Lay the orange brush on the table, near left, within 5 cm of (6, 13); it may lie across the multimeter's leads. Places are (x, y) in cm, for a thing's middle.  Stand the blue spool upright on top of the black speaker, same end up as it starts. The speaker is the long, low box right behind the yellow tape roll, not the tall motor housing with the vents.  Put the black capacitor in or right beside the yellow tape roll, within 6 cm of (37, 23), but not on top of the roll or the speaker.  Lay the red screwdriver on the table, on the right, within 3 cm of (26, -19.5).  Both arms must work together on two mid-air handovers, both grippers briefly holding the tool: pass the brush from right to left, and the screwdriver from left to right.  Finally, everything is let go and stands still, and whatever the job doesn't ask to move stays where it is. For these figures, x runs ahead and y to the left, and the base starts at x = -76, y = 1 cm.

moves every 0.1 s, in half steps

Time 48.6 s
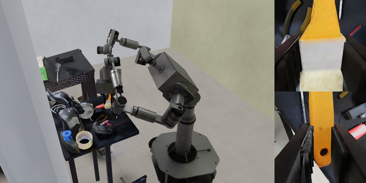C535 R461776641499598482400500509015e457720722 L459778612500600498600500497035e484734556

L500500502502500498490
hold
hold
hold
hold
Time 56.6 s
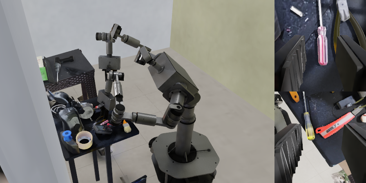C535 R460757649498598481401500510040e460711727 L450800603481597484437501578030e481743549

L486504497499486504500e499500506
L496502499e500502502
hold
hold
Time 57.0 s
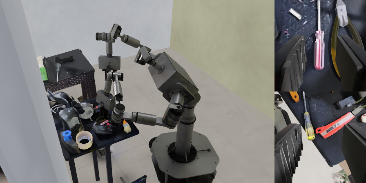C535 R460757649498598481401500510040e460711727 L449800603480596482432500574030e481743551

hold
hold
L507508504500500500492
L515514509500500500492
L514514511
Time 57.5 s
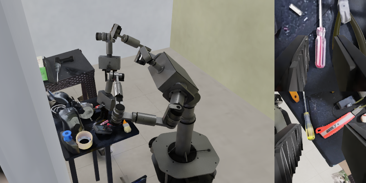C535 R460757649498598481401500510040e460711727 L450801603480596482432500573023e481743551

L512512511
L513512509
L511512508
L511510508
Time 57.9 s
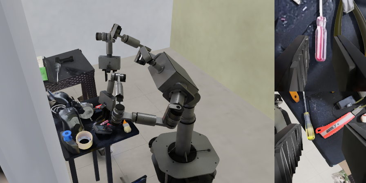C535 R460757649498598481401500510040e460711727 L452803605480596482432500574023e481744552

L509508506
L507508505
L507508505
L507506504
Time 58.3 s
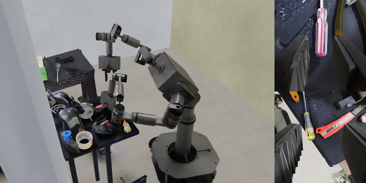C535 R460757649498598481401500510040e460711727 L454805607480596482432500574023e481745553

L506506503
L505506505
L505506505
L506506503
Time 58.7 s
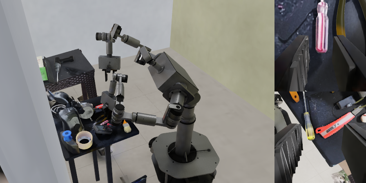C535 R460757649498598481401500510040e460711727 L455806608480596482432500574023e481746553

L506504503
L504504503
L504504503
L504504503
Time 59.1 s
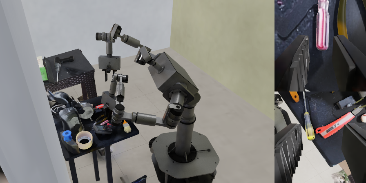C535 R460757649498598481401500510040e460711727 L456806608480596482432500574023e481746554

L504504503
L504504501
L504504501
L502504502
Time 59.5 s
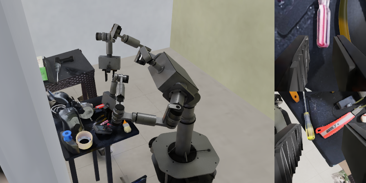C535 R460757649498598481401500510040e460711727 L457807609480596482432500574023e481746554

L502504502
L504504503
L504504503
L504504503
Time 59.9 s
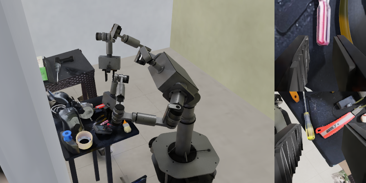C535 R460757649498598481401500510040e460711727 L458808609480596482432500574023e481746554

L502504500
L500502500
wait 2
L498512498
L496522497
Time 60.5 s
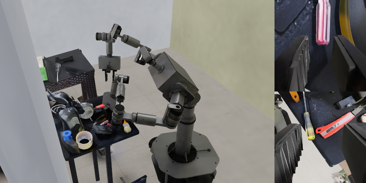C535 R460757649498598481401500510040e460711727 L457809609480596482433500574023e481747554

L497526495
L495524495
L496514497500500500484
L500506500500502500484
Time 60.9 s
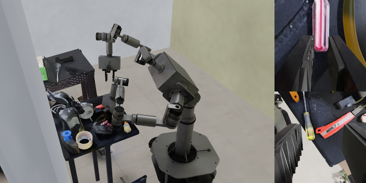C535 R460757649498598481401500510040e460711727 L457813609480596482433499574013e480749553

L500502500500500500494
L500502500500500500494
L502500500500500500494
L502460500500502500490
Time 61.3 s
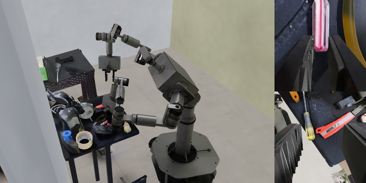C535 R460757649498598481401500510040e460711727 L457812608480596482433500574013e481748553

L502420502500506500490
L500416508502516500490
L504432509502524500490
L506442509500530500490
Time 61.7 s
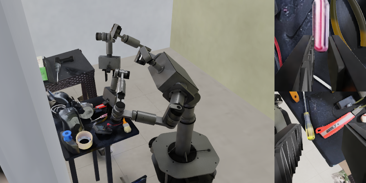C535 R460757649498598481401500510040e460711727 L457797609478596485444500583013e482741553

L506446511500534500490
L506450511502534500490
L506452511502534500490
L504464509500534502490
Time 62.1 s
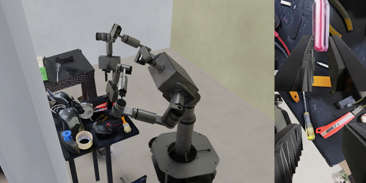C535 R460757649498598481401500510040e460711727 L459786612475596491468500595013e483736552

L503476507500534502490
L502486502500534500490
L502494502500534500490
L500496502500534500490
